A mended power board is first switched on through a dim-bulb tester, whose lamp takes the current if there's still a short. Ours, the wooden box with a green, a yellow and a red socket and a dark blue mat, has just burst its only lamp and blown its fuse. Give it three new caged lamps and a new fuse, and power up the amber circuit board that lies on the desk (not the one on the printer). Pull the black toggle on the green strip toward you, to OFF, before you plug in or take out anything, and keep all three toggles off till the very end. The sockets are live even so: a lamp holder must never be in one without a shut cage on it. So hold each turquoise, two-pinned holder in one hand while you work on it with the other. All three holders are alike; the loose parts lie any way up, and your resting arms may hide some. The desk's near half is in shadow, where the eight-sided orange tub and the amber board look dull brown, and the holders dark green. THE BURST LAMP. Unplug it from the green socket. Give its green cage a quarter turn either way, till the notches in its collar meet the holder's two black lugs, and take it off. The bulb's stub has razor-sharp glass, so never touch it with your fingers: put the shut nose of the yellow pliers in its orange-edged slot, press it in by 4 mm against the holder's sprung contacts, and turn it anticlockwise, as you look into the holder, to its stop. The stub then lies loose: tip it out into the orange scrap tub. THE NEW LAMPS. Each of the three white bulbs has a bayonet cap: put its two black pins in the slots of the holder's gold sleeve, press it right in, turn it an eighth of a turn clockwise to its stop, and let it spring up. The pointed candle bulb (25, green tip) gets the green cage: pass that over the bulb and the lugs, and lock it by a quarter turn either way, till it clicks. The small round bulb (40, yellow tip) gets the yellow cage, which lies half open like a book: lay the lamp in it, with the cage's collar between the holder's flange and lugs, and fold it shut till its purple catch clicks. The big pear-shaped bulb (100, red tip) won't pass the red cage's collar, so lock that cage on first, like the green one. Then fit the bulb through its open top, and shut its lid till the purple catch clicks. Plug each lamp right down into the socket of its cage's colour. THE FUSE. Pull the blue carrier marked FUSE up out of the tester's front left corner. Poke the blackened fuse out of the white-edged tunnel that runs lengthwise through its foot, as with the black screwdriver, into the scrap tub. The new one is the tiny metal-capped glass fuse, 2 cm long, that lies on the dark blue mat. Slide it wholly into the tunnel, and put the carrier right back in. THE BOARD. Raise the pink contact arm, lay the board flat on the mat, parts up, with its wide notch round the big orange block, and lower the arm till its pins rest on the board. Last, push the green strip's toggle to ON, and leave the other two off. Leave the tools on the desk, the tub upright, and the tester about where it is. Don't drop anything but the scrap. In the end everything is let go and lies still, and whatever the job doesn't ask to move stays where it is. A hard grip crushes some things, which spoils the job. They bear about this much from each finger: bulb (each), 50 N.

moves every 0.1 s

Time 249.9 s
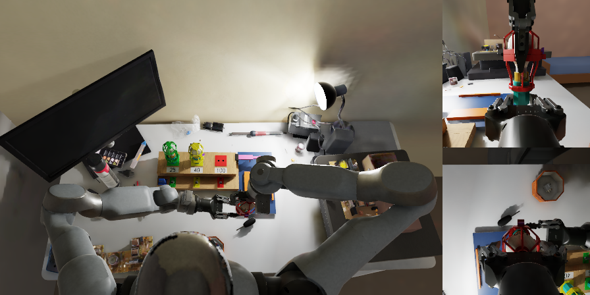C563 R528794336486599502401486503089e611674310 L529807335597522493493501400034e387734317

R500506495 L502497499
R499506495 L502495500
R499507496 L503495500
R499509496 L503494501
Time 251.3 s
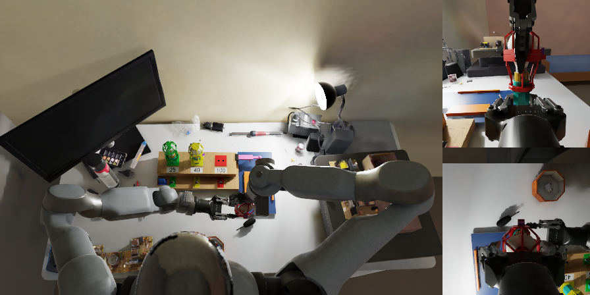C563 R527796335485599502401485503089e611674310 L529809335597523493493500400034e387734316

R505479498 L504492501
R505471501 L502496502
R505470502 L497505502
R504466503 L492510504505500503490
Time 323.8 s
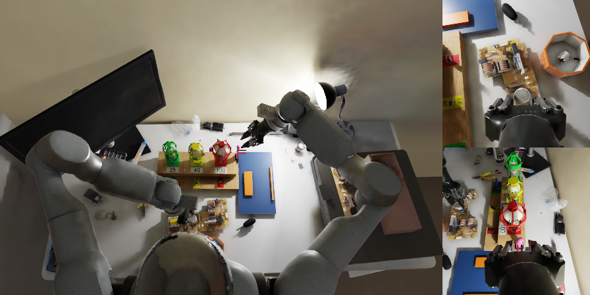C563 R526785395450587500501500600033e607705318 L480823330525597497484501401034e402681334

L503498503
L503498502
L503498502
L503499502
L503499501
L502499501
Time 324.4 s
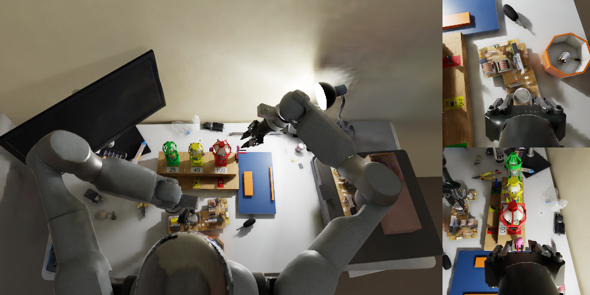C563 R526785395450587500501500600033e607705318 L481823331526597497484502401034e402681334

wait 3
L499502500
L499505501
L499505501
L498506500501500500490e512494504
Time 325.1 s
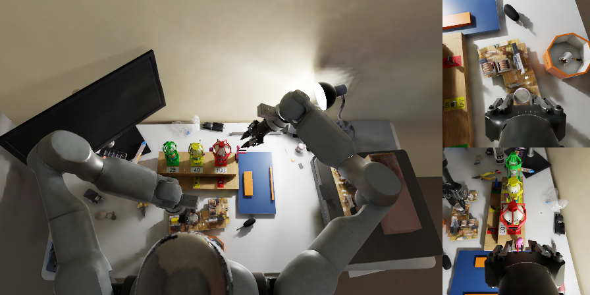C563 R526785395450587500501500600033e607705318 L481824331527596498484502401034e403681335

L497507500e515492505
L495506500
L497503500500499501514
L497502500500499501514
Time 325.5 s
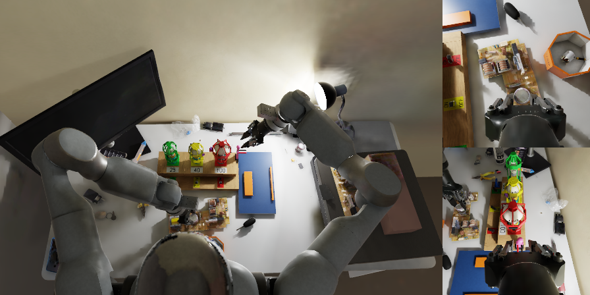C563 R526785395450587500501500600033e607705318 L481825332526596499484503401039e406679336

L498502500500500501513
L498502499500500500505
L498502499
L498501499
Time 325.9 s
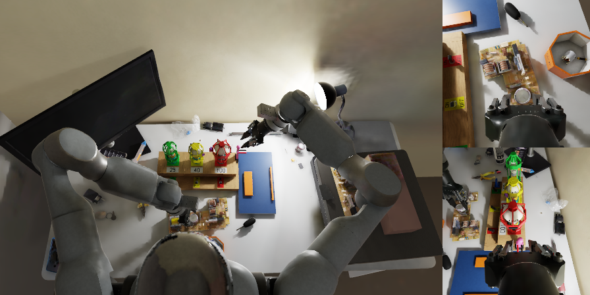C563 R526785395450587500501500600033e607705318 L481825332527596499484503401047e406679336

L498501499
L498501499
hold
hold
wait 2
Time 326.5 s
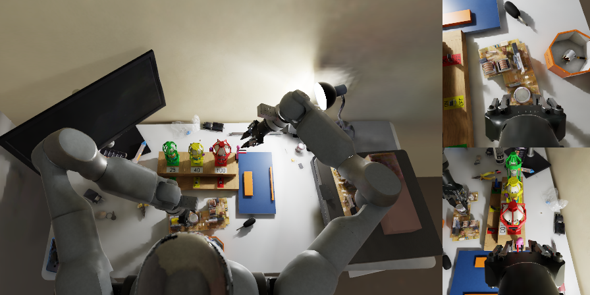C563 R526785395450587500501500600033e607705318 L480825332526596499484503401047e406679335

R500504486497503500513 L497490500
R501509472494506500513 L495480500
R501512462493506500510 L494474501
R500512461493506501500 L489475498498501500500e494472489
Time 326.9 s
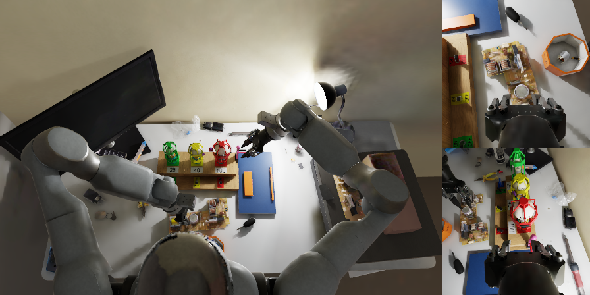C563 R526788385450587498509507599045e612706313 L478818331527596498484502401047e402673332

R500511461493506501500 L483475497497502500500e492470487
R501511462493507500500 L480476499497503500500
R498510463494506500500 L476479496495504499500
R495510463495505500500 L471481495493505499500
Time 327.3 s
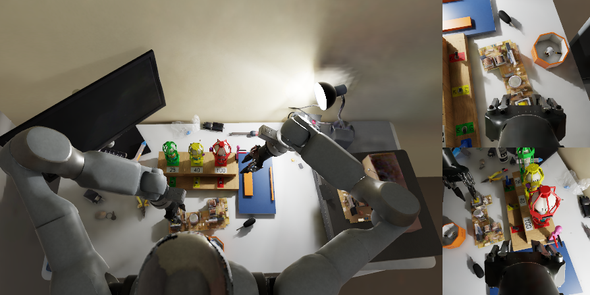C563 R526792371449586495519516597045e617708305 L469809329527596489478495403047e397663326

R494510464495505500500 L467482495493505499500
R496506476496503500500 L479488501497502499500e483493486
R493507477498502499500 L478490501497502499500e481496485
R489509474499502498500e503495496 L473488497495504499500
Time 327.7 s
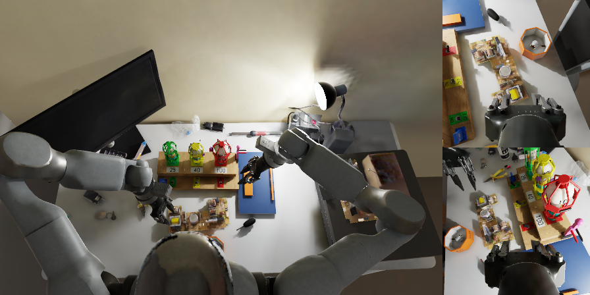C563 R523795361450586495524520595045e620708301 L459804327528594480472488405047e390659320

R485512464497502498500e502483501 L466486500495503499500
R492508477498501498500 L479491502497502500500
R489508480500499496500 L482504507503498501500
R482509479502499495500 L480513509507496501500e481508488
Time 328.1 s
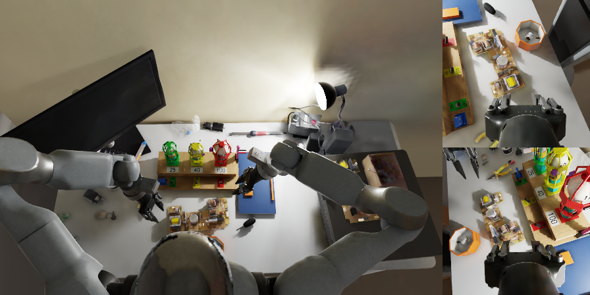C563 R518799352453588495527520594045e619703303 L450803328527594480472488405047e385658315

R475511470502497495500 L475517506507494501500e477511486
R474511473503497494500 L484520507508493502500
R472511475503496493500e473475534 L489522508509493502500
R471511476504494493500 L493523506509493502500
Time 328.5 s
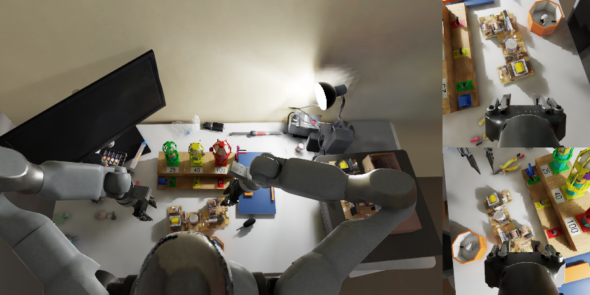C563 R506804344460592498526513596045e611694314 L443812333527596496481501402047e378663312

R472511478504494494500 L495514502505495501500
R471511477504495494500 L500504498e494507497
R472510480504495494500e458486534 Le496503497
R482506485502496496500e466485524
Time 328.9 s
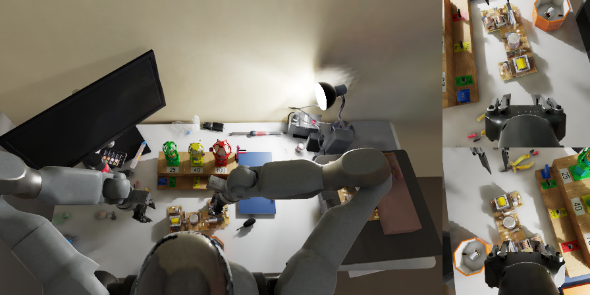C563 R496807337467594501522507597045e599691326 L442814333526596499484503401047e376665312

R487505490503497496500
R487506492503498496500
R484505487501497497500e470492516
R487504491501498498500e470485514
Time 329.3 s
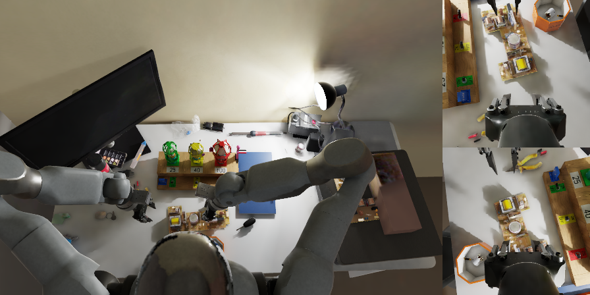C563 R490810333472596503520503598045e587688333 L442814333526596499484503401047e376665312

R492503495502498498500
R494503495502498498500
R494502495e477485508
R494502494e473480508
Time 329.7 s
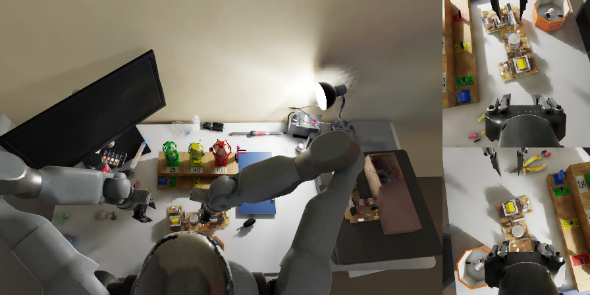C563 R486810331473596504518501598045e579684337 L442814333526596499484503401047e376665312

R497502498501498498500
R497503497501499498500
R496502498e477485504
R498501498e481485503
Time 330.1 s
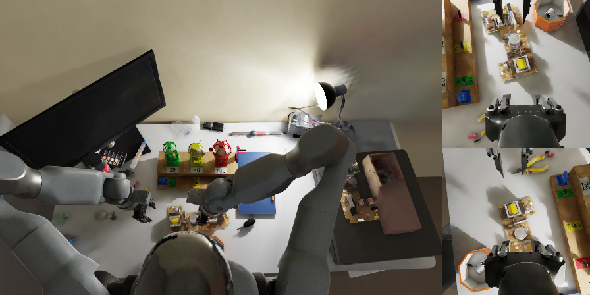C563 R485811330474597505517500598045e572679338 L442814333526596499484503401047e376665312

R502500501
hold
hold
hold
R494512500502499500500
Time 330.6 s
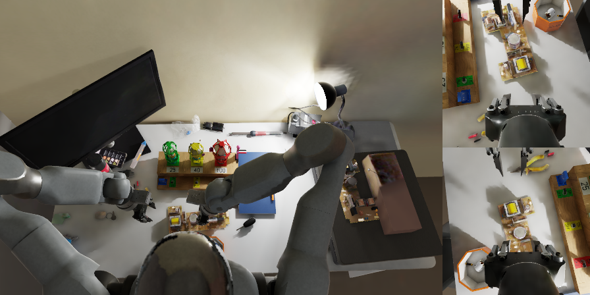C563 R485812331475597506517499599045e570678339 L442814333526596499484503401047e376665312

R489522501503499500500
R491522498
R494518500
R495516502
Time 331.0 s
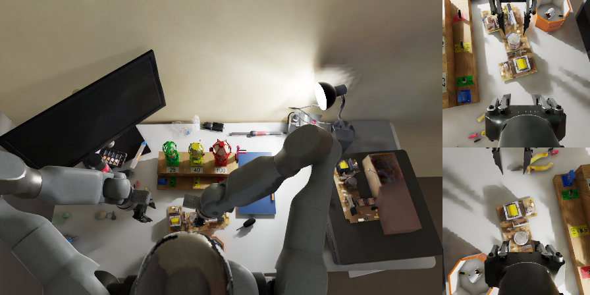C563 R481819330475596507516497599045e565684341 L442814333526596499484503401047e376665312

R496515501
R498510501
R498508501
R498508501
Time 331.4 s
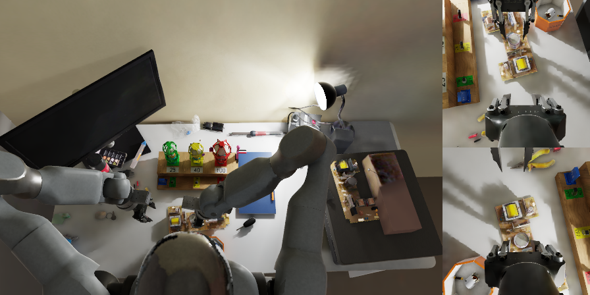C563 R480823331475596507516497599045e563687342 L442814333526596499484503401047e376665312

R498508501
R499507501
R498507501
R498507501
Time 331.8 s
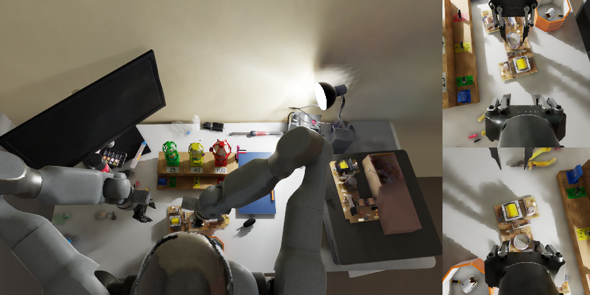C563 R480826331475596507516497599045e562689343 L442814333526596499484503401047e376665312

R498507501
R500504501501500500460
R500502500501500500460
R500501499500500500464
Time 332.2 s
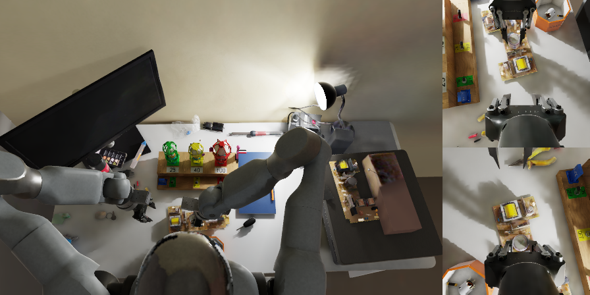C563 R479827332475596508516496599034e561690343 L442814333526596499484503401047e376665312

R500501498500500500466
R500501498500500500466
R500501499500500500466
hold
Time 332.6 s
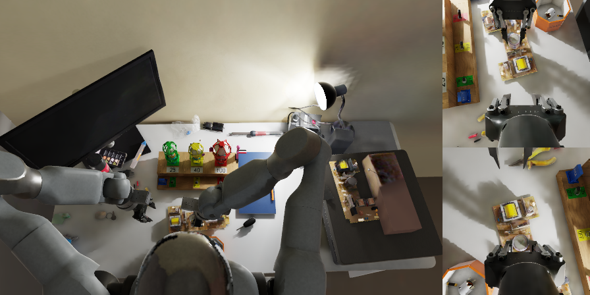C563 R479827332475596508516496599034e561689343 L442814333526596499484503401047e376665312

hold
R500501498
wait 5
R500487499
R500472499
R508463504500494501490
R517464509500488501490
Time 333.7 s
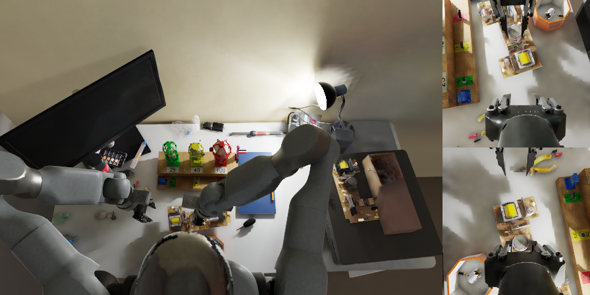C563 R482817331474596505510497599034e565682341 L442814333526596499484503401047e376665312

R530473513501486500490
R533480514501485500490
R524488509500490499490
R524489510500490499490e506474489
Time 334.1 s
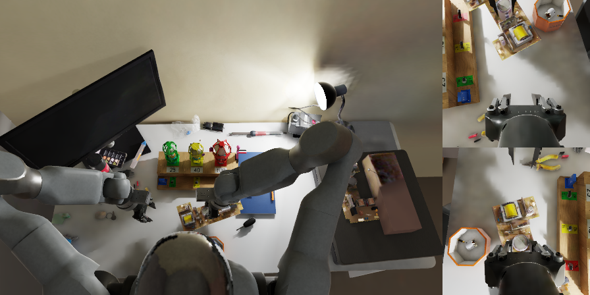C563 R493811333474597500491498600034e572669336 L442814333526596499484503401047e376665312

R527486510500485500490e509473487
R525489513501489499490
R524488514501490500490
R528486511501486500490
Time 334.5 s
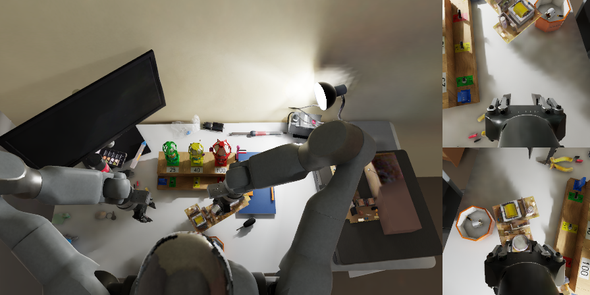C563 R503806335475597494471498596034e575661332 L442814333526596499484503401047e376665312

R524489513501490499490
R523489513501490500490e514490489
R528487512500485500490e518490487
R523489513501491500490
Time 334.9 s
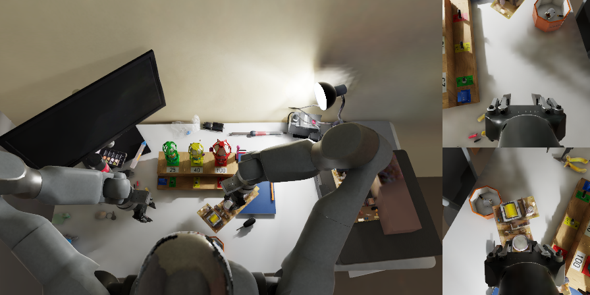C563 R514802338477597489454499589034e580657327 L442814333526596499484503401047e376665312

R523491514501490500490
R529491510500484500490
R523494512501490499490
R521496512501490500490
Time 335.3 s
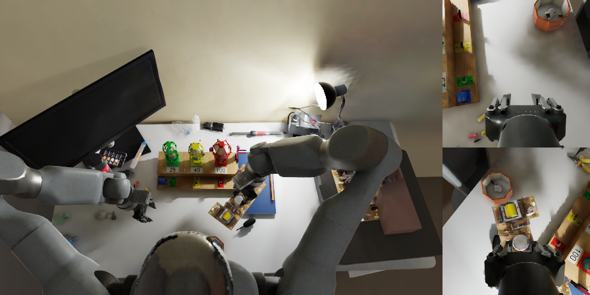C563 R523800341479597485439499579034e583654324 L442814333526596499484503401047e376665312

R527497509500484500490
R535501513501483499490e514505495
R533504513501483500490e515509497
R530509510500483500490
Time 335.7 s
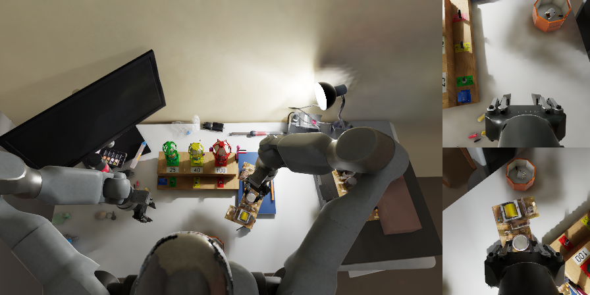C563 R536801344484597480420499560034e586656323 L442814333526596499484503401047e376665312

R530513509500483499490
R531515509500483500490
R530516508500482500490e511518503
R526518515500484500490e510522505
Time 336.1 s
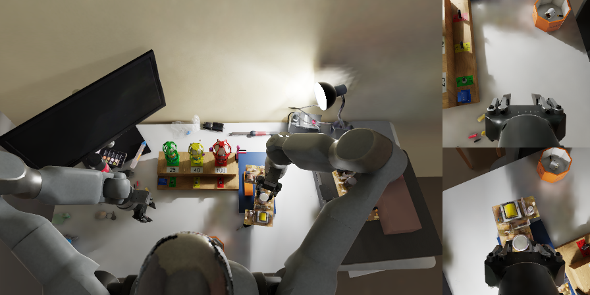C563 R547807345491597477408500539034e588661324 L442814333526596499484503401047e376665312

R518519521501486501490
R506517529502492501490
R497513529502498501490
R494506521e499512505
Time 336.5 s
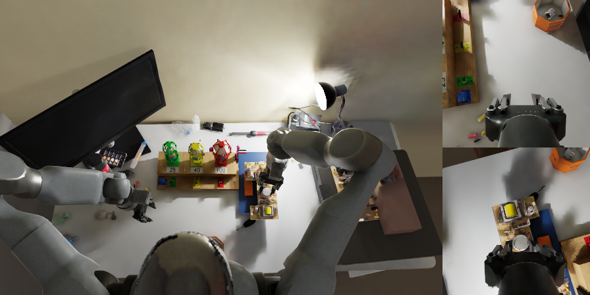C563 R551814354493597476404499526034e587669329 L442814333526596499484503401047e376665312

R495504518502500501490e502511503
R494505518502500502490
R493505520
R495502513
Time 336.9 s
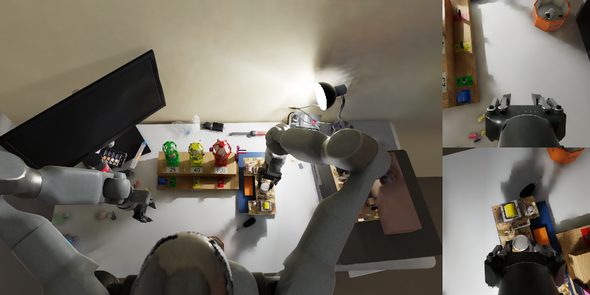C563 R550817360492597478403498526034e587673330 L442814333526596499484503401047e376665312

R495501511
R496502511502500501490
R495502512
R496501510
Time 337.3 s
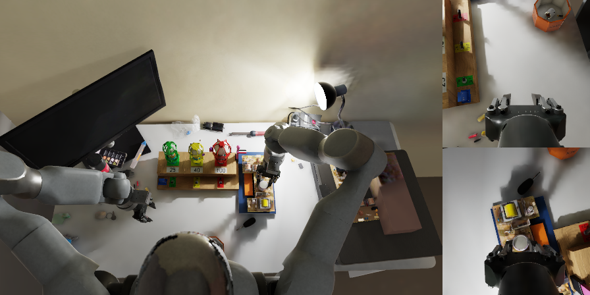C563 R549818363492597479403497526034e586675331 L442814333526596499484503401047e376665312

R496501510
R496500509e503506500
R496500509e504506500
R496500508501501502490
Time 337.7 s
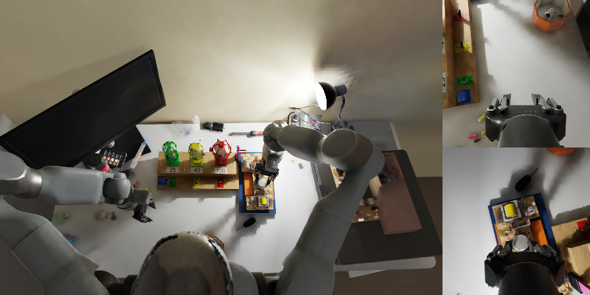C563 R548819365491597479403497526034e586677332 L442814333526596499484503401047e376665312

R498500506
R499499504
R498498504
R498498504
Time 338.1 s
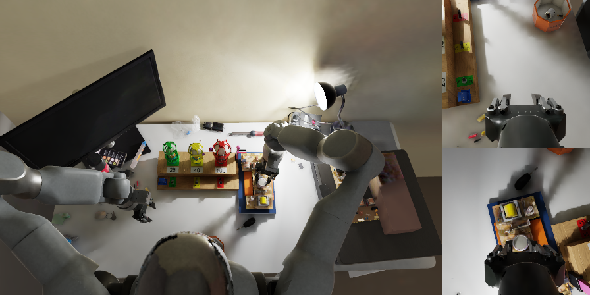C563 R548819366490597480404496526034e586677332 L442814333526596499484503401047e376665312

R498498503
R499498502
R499499502
hold
hold
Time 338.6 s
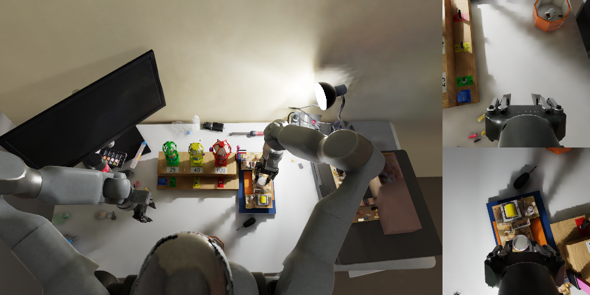C563 R548819366490597480404496527034e586677332 L442814333526596499484503401047e376665312

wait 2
R500502499501500500490
R500504498501500501490
R500505497
R500505497
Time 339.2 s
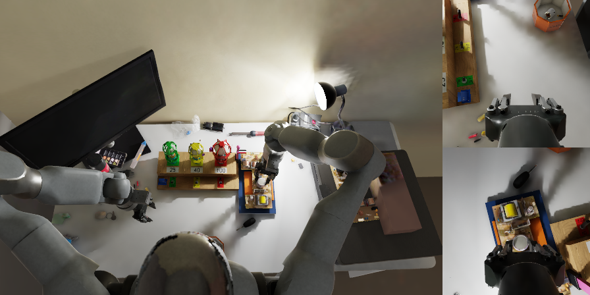C563 R548820366489598481404494527034e587678332 L442814333526596499484503401047e376665312

R502503498
R505502500
R504503500500500499490
R503504499500500498490
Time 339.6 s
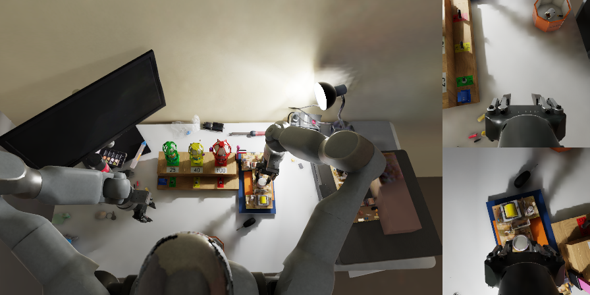C563 R548820366489598481404495526034e587678332 L442814333526596499484503401047e376665312

R502505498
R501504498500500497490
R502503500
R501502503
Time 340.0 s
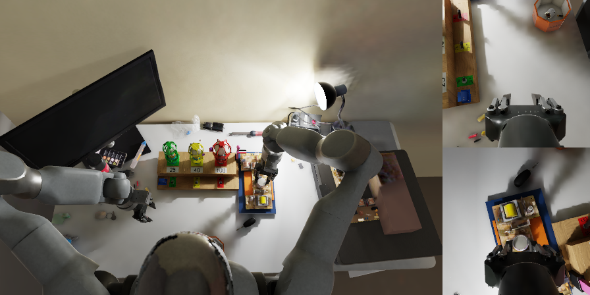C563 R548821366492598481404497526034e586679332 L442814333526596499484503401047e376665312

R502502502
R503502502499500500490e502505500
R502503502497500499490e499509502
R502504502495500499490
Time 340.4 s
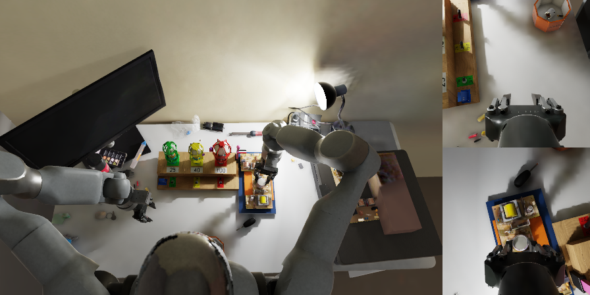C563 R548822366492597478404498526034e585680333 L442814333526596499484503401047e376665312

R502503502497500499490
R501502502
R501502502
R501502502
R501502502
R501502502
R501502502
R501502502
R500498501
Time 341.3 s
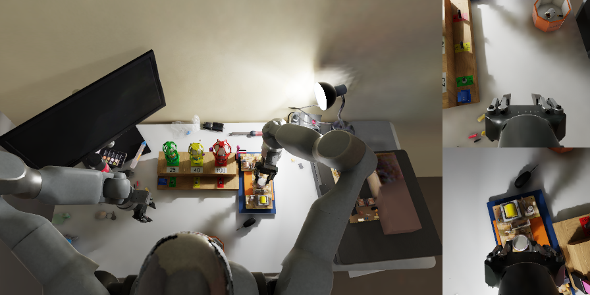C563 R548822366492597476404499526034e584681334 L442814333526596499484503401047e376665312

R500493500
R500494500
R501498500
R501501498
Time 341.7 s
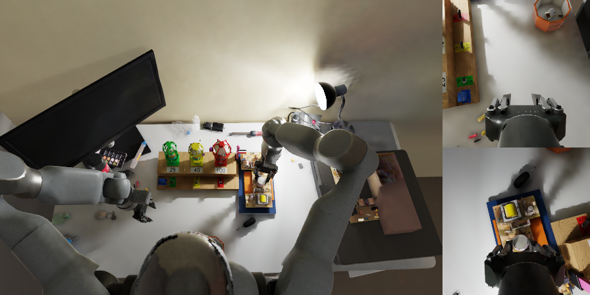C563 R548820367492597476404499526034e585680333 L442814333526596499484503401047e376665312

R501501498
R501501498
R501501498
R501501498
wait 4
R501500498503500501490
R501499497506500502490
R500499497504500502490
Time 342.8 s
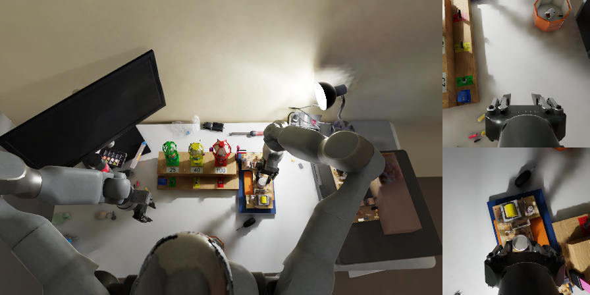C563 R549820366491598481404496527034e588679332 L442814333526596499484503401047e376665312

R499501498
R501501500
R503501500
R503502500500500499490
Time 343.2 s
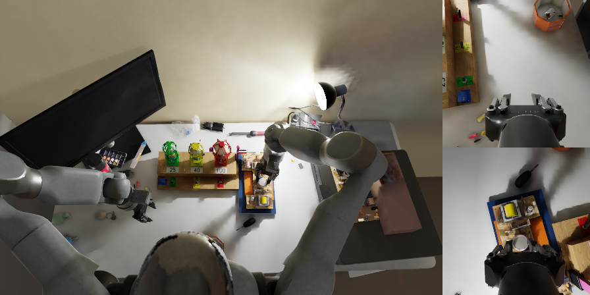C563 R549820366490598482404496526034e588679331 L442814333526596499484503401047e376665312

R502504500
R502504500500500497490
R501505500
R501503502
